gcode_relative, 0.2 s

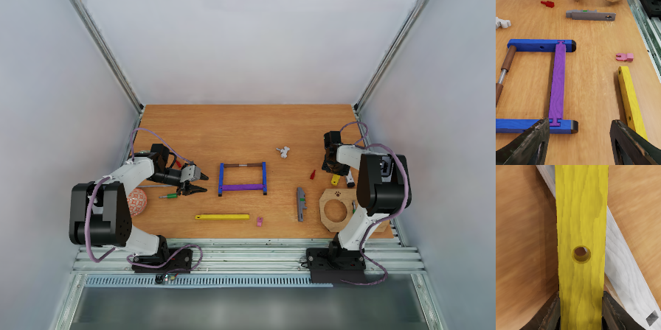R 355 -390 27, 21 -46 -86, -46 -82 33, 26. L 240 161 132, 0 -87 -50, -100 0 0, 46. Camera -107 4 858, 51 0 -86, 0 -100 0

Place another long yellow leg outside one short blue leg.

T1 G91 G1 X0.5 Y2.6 Z18.7 A0.3 B-0.3 C0.2 S0.0
T2 G91 G1 X6.0 Y-15.3 Z0.5 A0.3 B4.8 C5.9 S45.9
